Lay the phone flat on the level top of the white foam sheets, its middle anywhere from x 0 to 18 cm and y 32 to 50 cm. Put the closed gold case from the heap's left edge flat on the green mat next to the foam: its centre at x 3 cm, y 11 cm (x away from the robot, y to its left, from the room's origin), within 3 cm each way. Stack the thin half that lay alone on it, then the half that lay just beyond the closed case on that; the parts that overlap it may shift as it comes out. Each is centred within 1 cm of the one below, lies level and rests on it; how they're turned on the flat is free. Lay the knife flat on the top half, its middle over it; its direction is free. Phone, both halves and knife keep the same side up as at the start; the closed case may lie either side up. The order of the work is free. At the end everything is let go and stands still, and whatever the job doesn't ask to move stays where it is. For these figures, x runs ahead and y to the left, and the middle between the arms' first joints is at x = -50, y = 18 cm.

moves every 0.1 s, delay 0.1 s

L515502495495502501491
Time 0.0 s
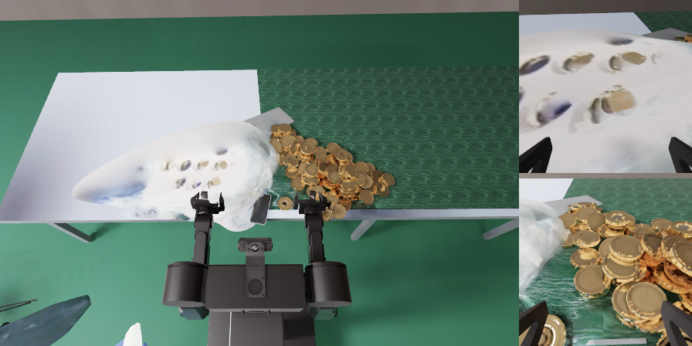C562 R553818393498536593600500502099e565816272 L440816393502534594600501498099e427816273

R499502500 L527502490491503501491
R499502500 L549499485487505501495
L564500481484506501500
L570501481484508499500
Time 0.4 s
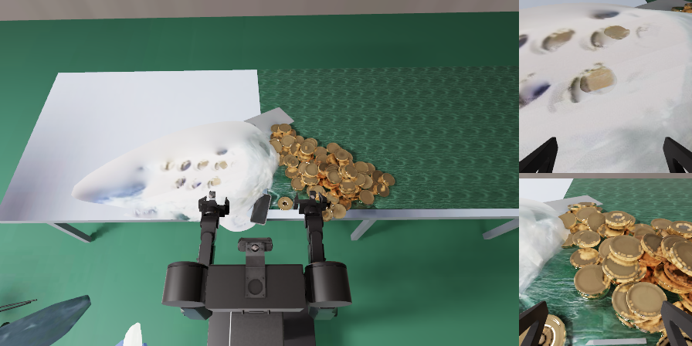C562 R553818393498536593600500502099e565816272 L450820388503552585600505494089e431816273

L568505480484507500500
L564510482483507501500
L567512484483507499500e522501522
L560518488483507501500e515500527
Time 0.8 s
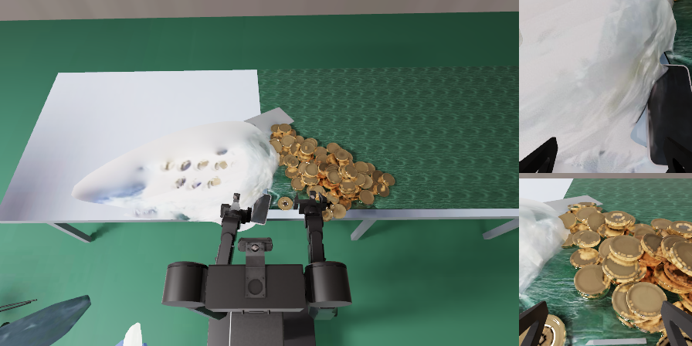C562 R553818393498536593600500502099e565816272 L476825378510574567599502484089e445818276

L556523489483509503500
L535526498490504502500
L524525506497502500500e501499515
L506518505e490499512
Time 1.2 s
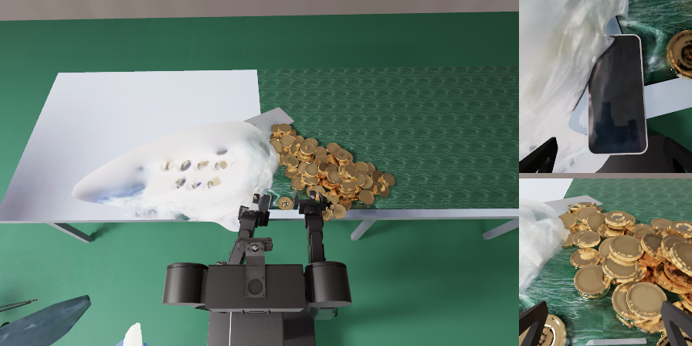C562 R553818393498536593600500502099e565816272 L494833374513585552597499477089e451818283

L500508504
L495502503
L497500503
L497500503
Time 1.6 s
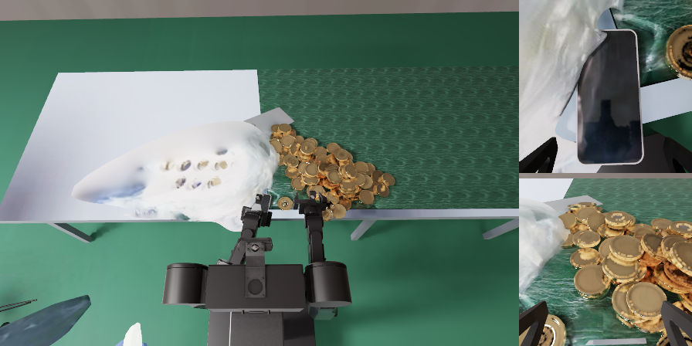C562 R553818393498536593600500502099e565816272 L495836374513585550597499476089e450817286

L497500503
L497500502
L498501501
hold
hold
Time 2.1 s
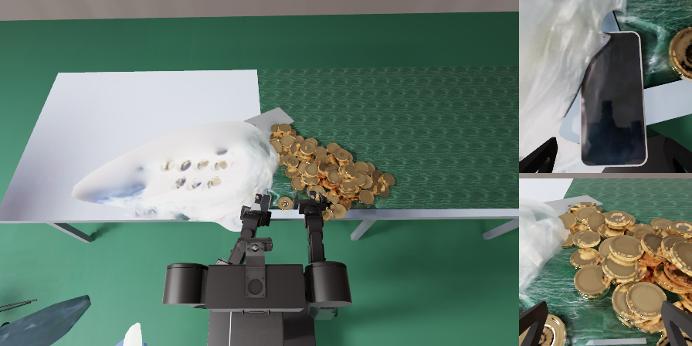C562 R553818393498536593600500502099e565816272 L495836375513585551597500476089e449817286

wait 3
L503511506
L505522511500499500500
L506527509
L506524506497498499500e494498514
L505518505e490498516
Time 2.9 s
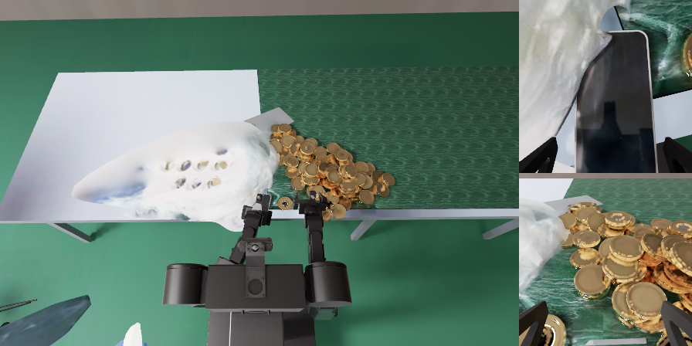C562 R553818393498536593600500502099e565816272 L496844378512585552598500478089e449817289

L504512507
L500508502
L501505498
L501501498
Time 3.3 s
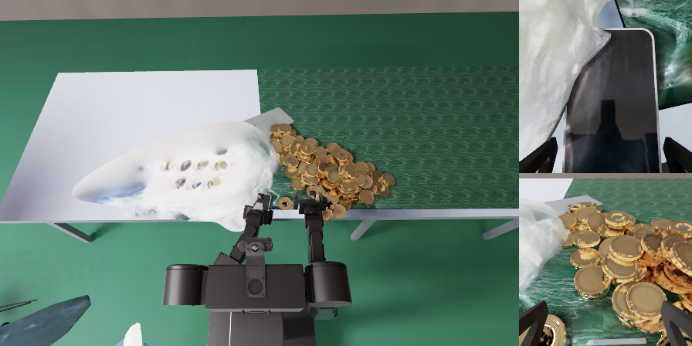C562 R553818393498536593600500502099e565816272 L497847381511585551598500478089e447817293

hold
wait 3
R500500500500500500487 L501501499500500499460
R500500500500500500487 L501501499500500500460
R500500500500500500493 L500500499500500500460
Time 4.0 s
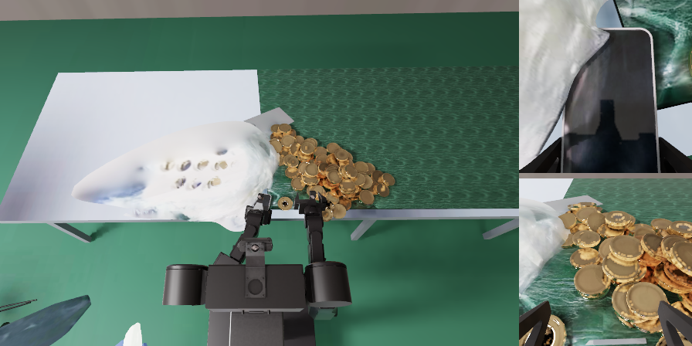C562 R553818393498536593600500502090e565816272 L497848381512585551598500478076e447817293

L500500500500500500460
L500500500500500500460
L500500500500500500460
L509497494
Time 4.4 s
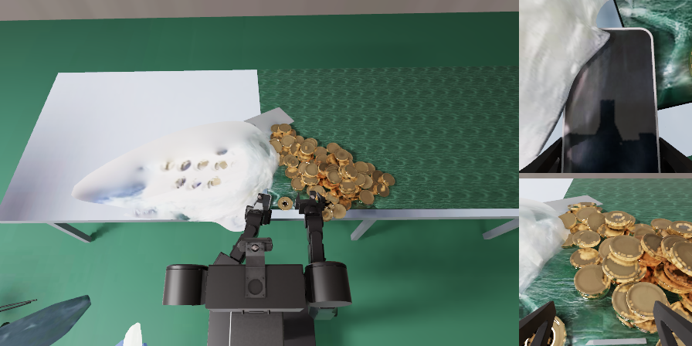C562 R553818393498536593600500502086e565816272 L497848381512585551598500478075e447817293

L519495487
R497502503495504501500 L519479486
R494505506491508503500 L521463485e501499506
R486502511492509505500 L511440495503501497490e494497517
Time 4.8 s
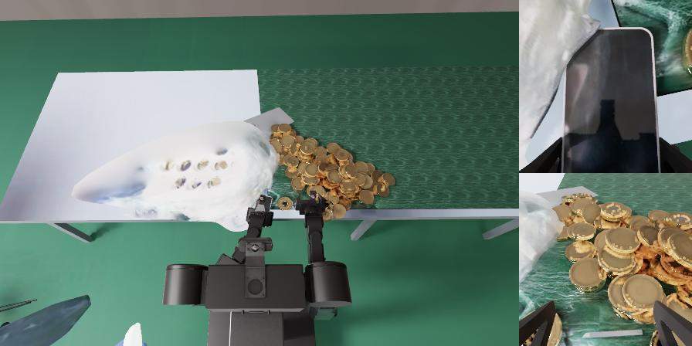C562 R554821392503542591600499497086e563816273 L499846376509587548598501480075e448817292

R484500514492508505500 L502425504506503498490
R485505512490508505500 L474428523508500498490
R485507511489508505500 L458441531507500498490
R483506511489508505500e488499528 L441462536504499500490
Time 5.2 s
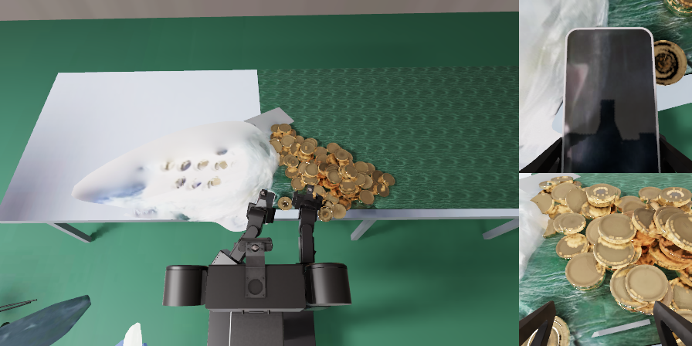C562 R552822395513555583598504482086e553817281 L499824376513587548597499475075e445815299

R484505512490508504500e493497530 L435473538504499500490
R483505513490506502500 L435479538504499501490
R487507512489508504500 L434481538504498501490
R482507512489507505500 L435484538503498500490
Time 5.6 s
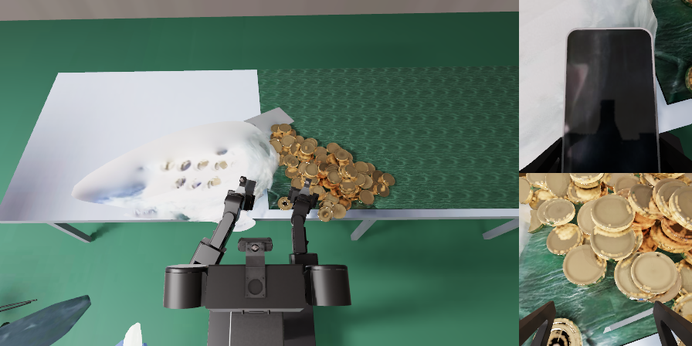C562 R549825398520568571595505468086e549817292 L476817388514586548596499474075e427811307

R484507512490508504500e495493532 L433489538e448475518
R488507512490509504500e502491533 L431495537501498502490e447472515
R486507512489505502500 L429498537501499504490
R492507512489508502500 L435500534
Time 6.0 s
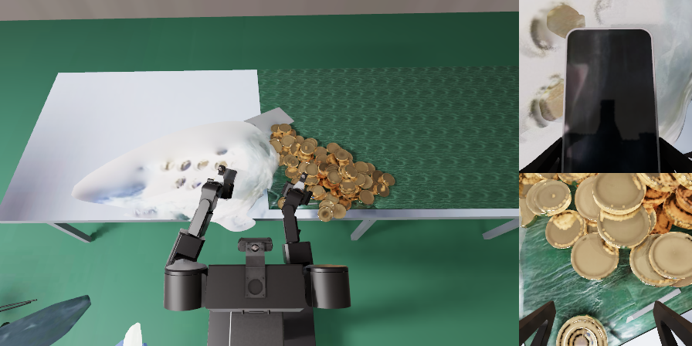C562 R544827401523579557589506455086e544814303 L453815401515586549596499472075e409802312

R489508511488508504500 L438501532
R486509510488508505500e495487532 L451510524
R492509510489509504500e501486532 L462517518e481485502
R495512512492503500500 L479522508e487491499
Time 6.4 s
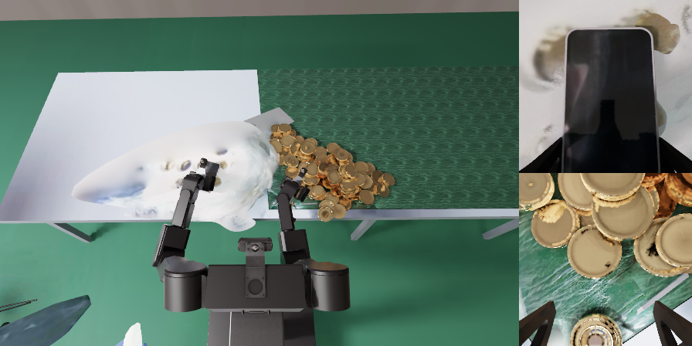C562 R541830404524588540582503443086e541810314 L433819411514585550597499474075e399795314

R500515513496501499500 L484520504
R502516508 L495515503
R503513505e510496509 L499514501
R502506504e510496507 L500509500
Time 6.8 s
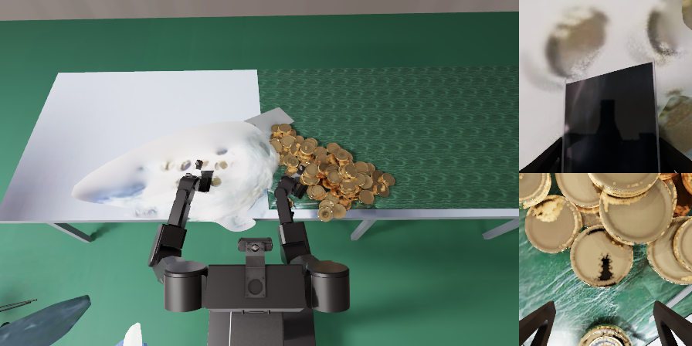C562 R540835408524591535581501441086e542808319 L428826413513585551597500475075e396794314

R506500505500499497500 L501504500
R503498504 L501503500
R501498503 L501503499
R501498502 L501503499
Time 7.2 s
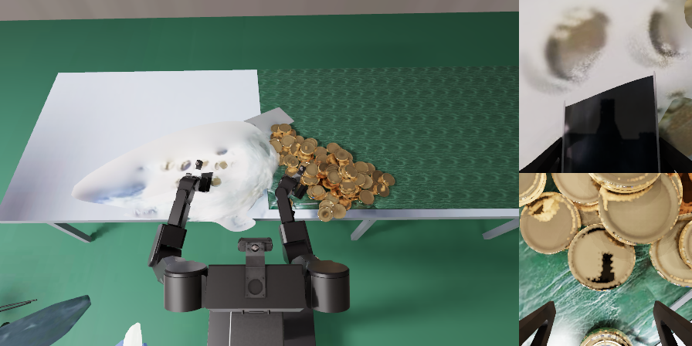C562 R540837408524591534581501441086e544807320 L428826413514585551597500475075e396794314

R501498502 L501502499
R502499502 L500502500
R503499501 L500502500
L500502499
hold
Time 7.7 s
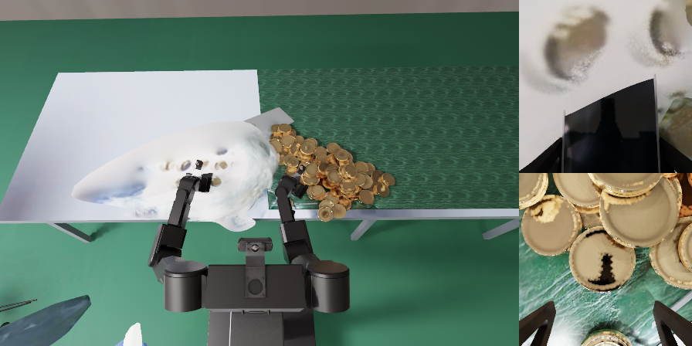C562 R541836409525591534581501441086e544807321 L428826413513585551597500475075e396794314

hold
hold
R502506505 L500500500501501500526
R505512509 L500500500501501500526
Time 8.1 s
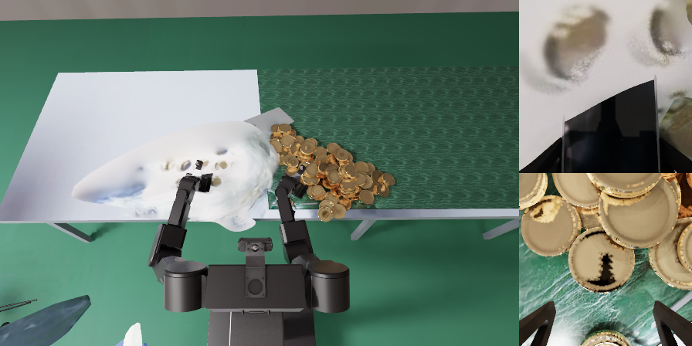C562 R541836409525590535581500441086e544807321 L428827413513585551597500475076e396794314

R507518511 L501488499500500500524
R510521511e509493513 L500475499501500499505
R510520509e511492513 L501464494506500498500
R511515508 L499460486509500498500
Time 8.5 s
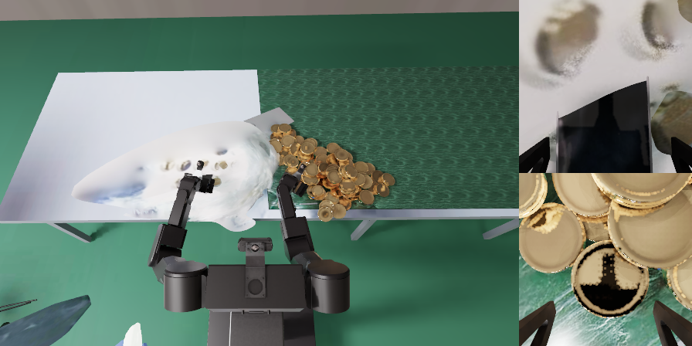C562 R543842414524590536581502441086e545805324 L429825412514586549596500473099e396794313

R504512505 L496462473512500497500
R501510502 L497472462512500496500
R501510502 L498479465510500497500
R502510502e506496506 L499478476509501498500
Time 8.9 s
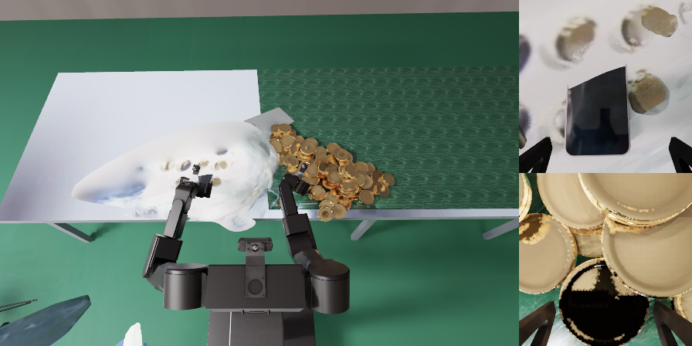C562 R545846417526590535581500441086e548803327 L429815401516579559597500474099e392795303

R501506501e506496506 L498481490506500499500
R504501501 L496486497504500499500
L496493499
L496495498
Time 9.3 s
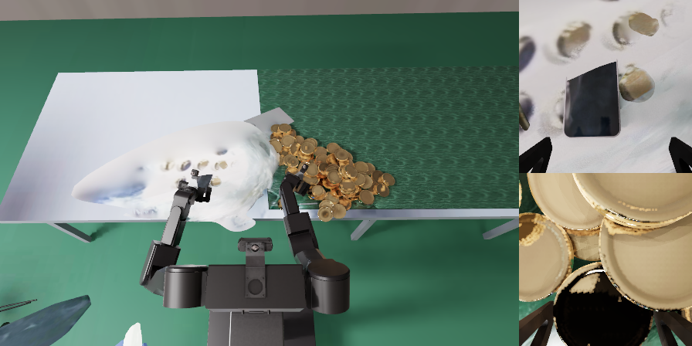C562 R546848417525591535581501441086e549802328 L429811397518575563596500473099e391796298

L496495498
L496495499
L497495500
L498497500
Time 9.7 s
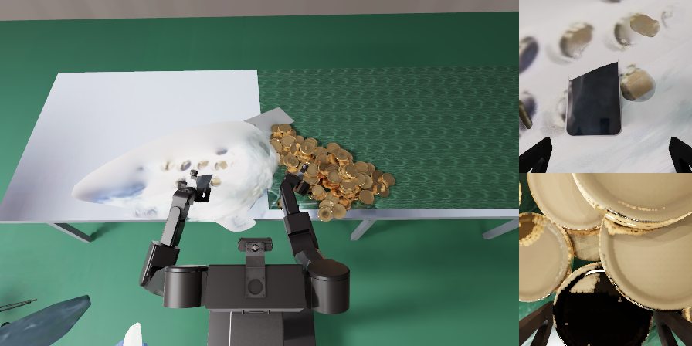C562 R546848417525591534581500441086e549802328 L428810397518575564596500474099e390796297

hold
hold
hold
hold
R499500500500500500460
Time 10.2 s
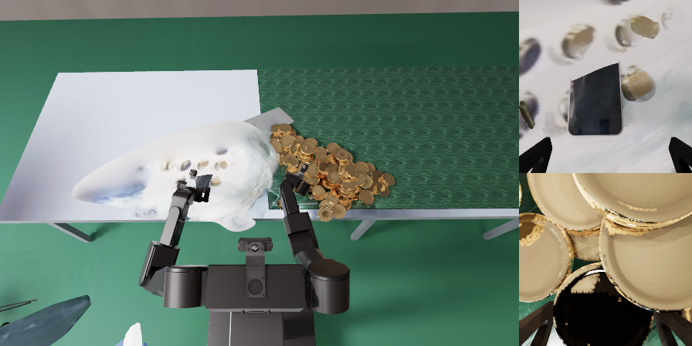C562 R546848417525591534581500441086e549802328 L428809397518575564596500474099e390796297

R499500500500500500460
R499500500500500500460
R499500500500500500460
R500500500500500500460
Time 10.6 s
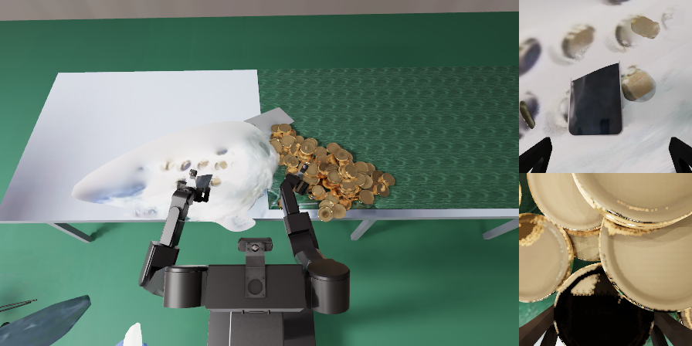C562 R546848417525591534581500441072e549802328 L428809397518575564596500474099e390796297

R500500500500500500460
R494500496
R489500493
R485500490
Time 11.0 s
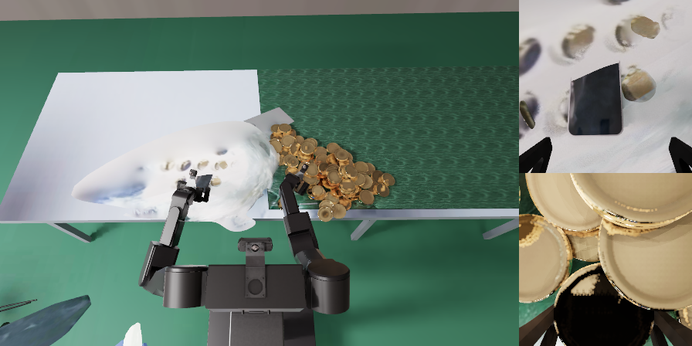C562 R546847417526590534580499440072e549802328 L428809397518575564596500474099e390796297

R479500489
R481494489500490501490
R486487492500480501490e526506488
R494480496502474500490e539504489
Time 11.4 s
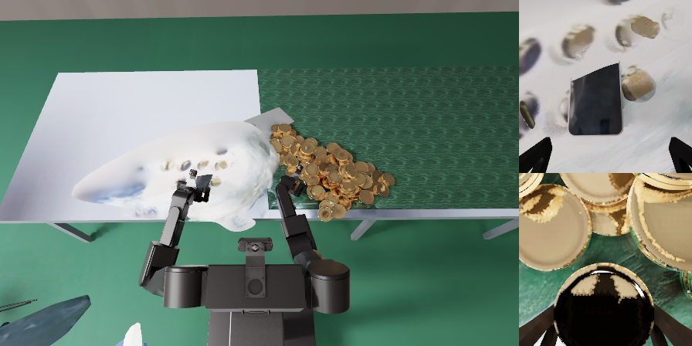C562 R538846414521591535586500448072e549803326 L428809397518575564596500474099e390796297

R506478499503472498490
R493485496502472500490
R479493493502471500490
R473499491501470500490
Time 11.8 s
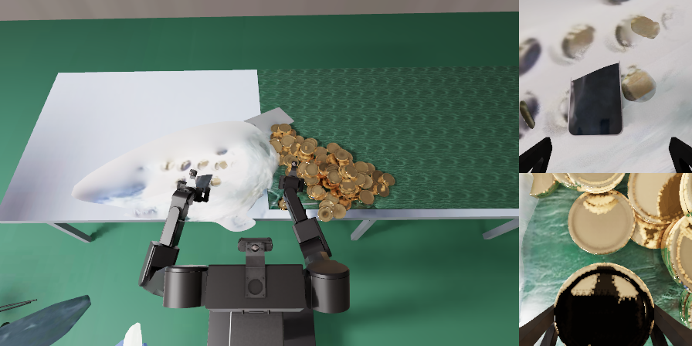C562 R535839414506591542599500487072e562803324 L428809397518575564596500474099e390796297

R477502490500471500490
R480502492500471499490
R480501494501471499490
R480508495501481500490
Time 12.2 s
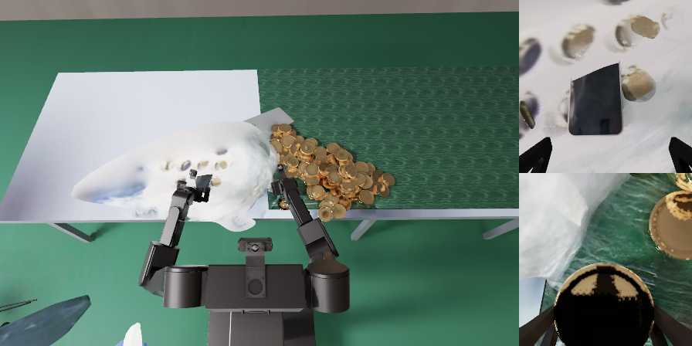C562 R523841411486591540595501531072e568802324 L428809397518575564596500474099e390796297

R483513499501491500490
R487520496498496499490
R490522494
R495513497
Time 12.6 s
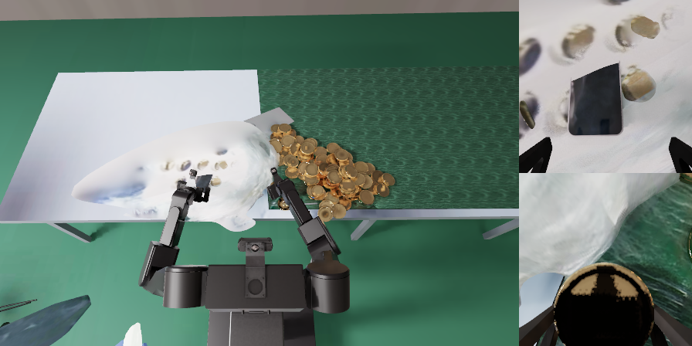C562 R518845410482590539590499543072e569801325 L428809397518575564596500474099e390796297

R501507497
R503504498
R502503498
R501503498
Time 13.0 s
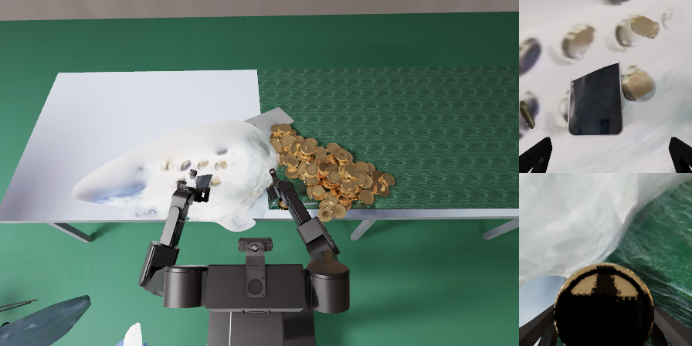C562 R517847410482590538590499544072e568801325 L428809397518575564596500474099e390796297

R501502498
R501502498
R501502498
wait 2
R501500500500500501524
R501500500500501501524
R502500500500501500522
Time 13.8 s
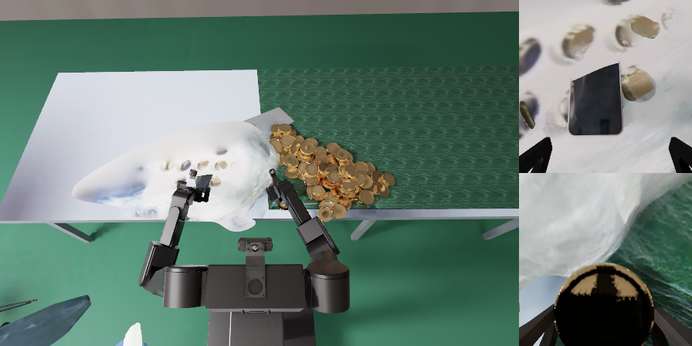C562 R517847410481590538589500545081e568801325 L428809397518575564596500474099e390796297

R501500500500500500505
hold
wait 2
R501489499
R501477499
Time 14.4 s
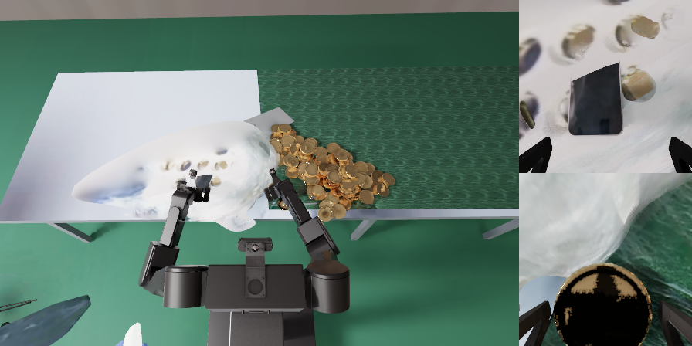C562 R517847410481591537589500545094e569801325 L428809397518575564596500474099e390796297

R502466496
R503462490503499501500
R508470477503497501500
R512482466502496501500
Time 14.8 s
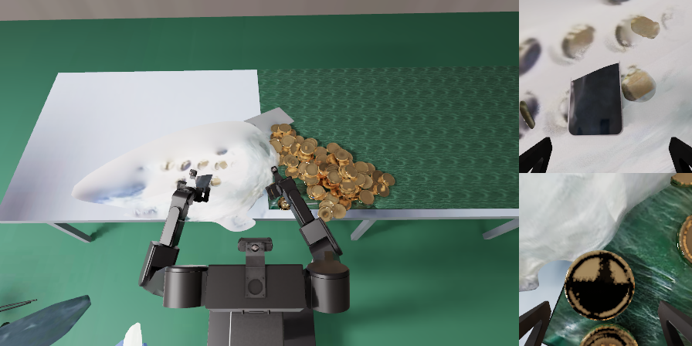C562 R520837407482591537589499545094e572801323 L428809397518575564596500474099e390796297

R512499470501497501500
R507509480
R501505492
R499500496e505498499
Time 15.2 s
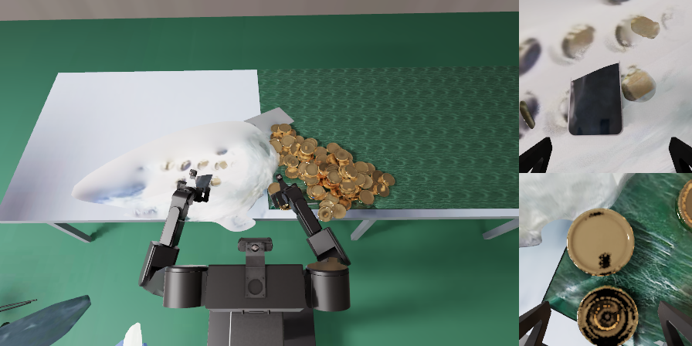C562 R524837397481591537589500546094e578803315 L428809397518575564596500474099e390796297

R498497500e504497502
R499497500
R495498499
R495498499
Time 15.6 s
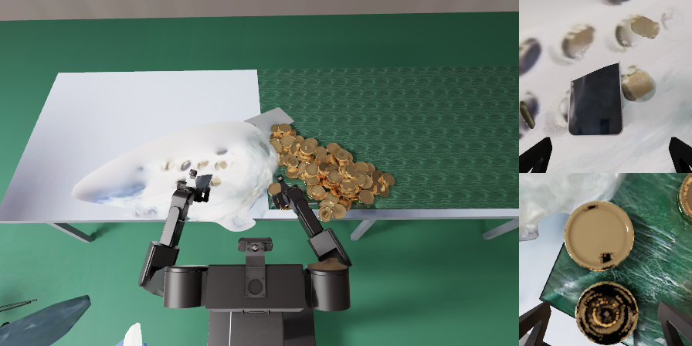C562 R525838396480591537589500546094e580803314 L428809397518575564596500474099e390796297

R496498500
R497498500
R498499501
R499499501
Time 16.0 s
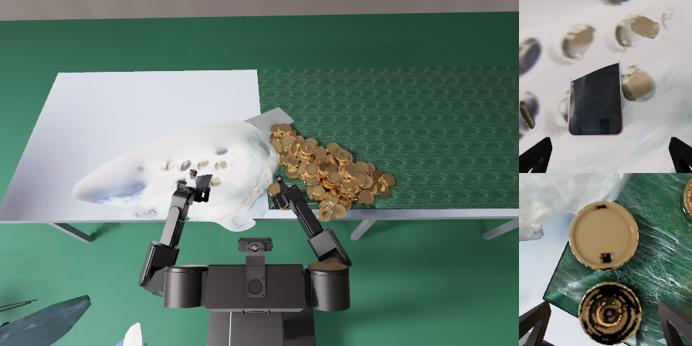C562 R524838396480591537588500547094e580803314 L428809397518575564596500474099e390796297

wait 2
R504511497500498500500
R508522493500496500500
R514530489498497498500
R517534487496499498500
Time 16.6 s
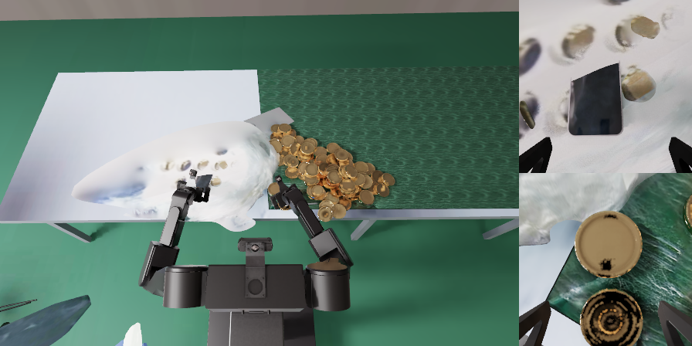C562 R524838397477589540586500551094e581803314 L428809397518575564596500474099e390796297

R512530486496500498500
R509524487497501499500
R507516491
R507513493497501498500
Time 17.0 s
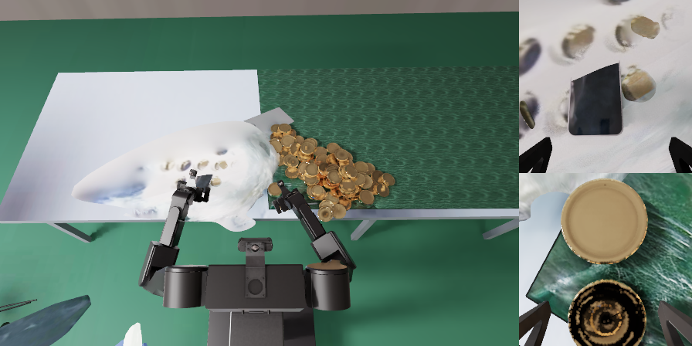C562 R526845394476589539586500552094e583803311 L428809397518575564596500474099e390796297

R507510495498501498500
R506509496
R506509496
R506509495
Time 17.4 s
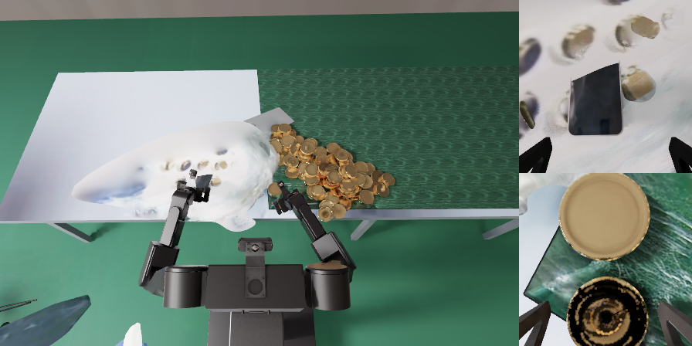C562 R526846394477589539586500552094e583803310 L428809397518575564596500474099e390796297

R505508495
R503505497
R501502499
hold
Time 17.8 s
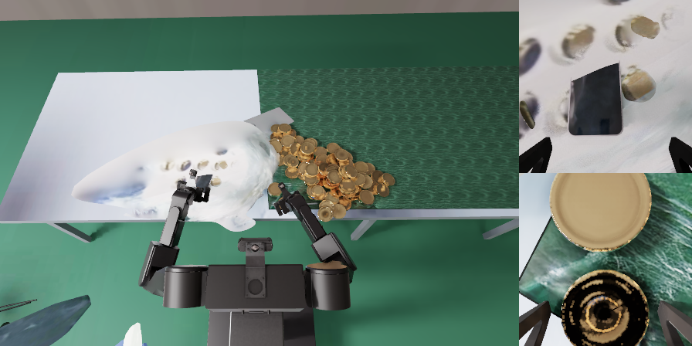C562 R528848393478590537586500551094e583803310 L428809397518575564596500474099e390796297

hold
R500500500500500500460
R500500500500500500460
R500500500500500500460
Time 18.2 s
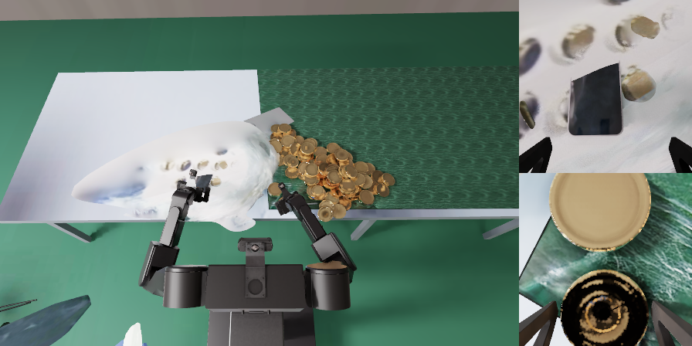C562 R528848393478590537586500551077e583803310 L428809397518575564596500474099e390796297

R500500500500500500460
R500500500500500500460
R500500500500500500460
R500485499
